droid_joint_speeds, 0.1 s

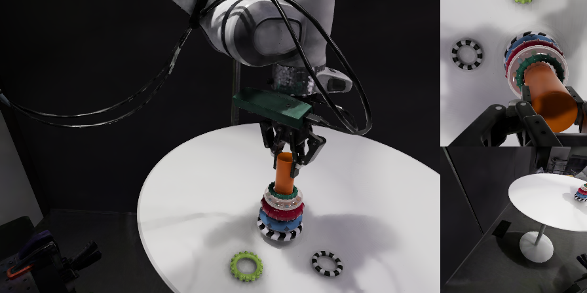R joints -13 26 -9 -103 5 129 -22, 609 -235 179, -1 -1 -100, 3 100 -1, 40. Camera 168 -495 506, 61 63 -49, 72 -70 -1

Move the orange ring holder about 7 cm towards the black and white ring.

[0.00, 0.03, 0.00, 0.00, -0.01, 0.02, 0.01, 1.00]
